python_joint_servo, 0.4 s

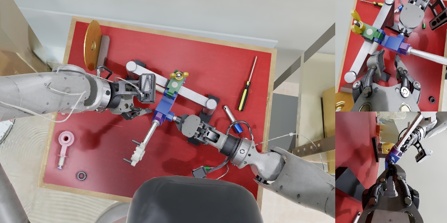R joints -34 -45 -16 -87 -135 43 -3, 347 1 95, 33 94 2, -9 1 100, 7. L joints -28 -59 69 -99 16 -16 21, 383 105 110, 9 -71 -70, -99 -12 -2, 25. Camera 179 26 1255, 16 2 -99, 13 -99 0
right.servo_j([-0.598, -0.791, -0.272, -1.520, -2.356, 0.748, -0.059])
right.gripper.move(0.007)
left.servo_j([-0.485, -1.028, 1.200, -1.733, 0.281, -0.278, 0.373])
left.gripper.move(0.025)

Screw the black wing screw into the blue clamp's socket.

right.servo_j([-0.599, -0.801, -0.269, -1.514, -2.356, 0.743, -0.057])
right.gripper.move(0.000)
left.gripper.move(0.024)
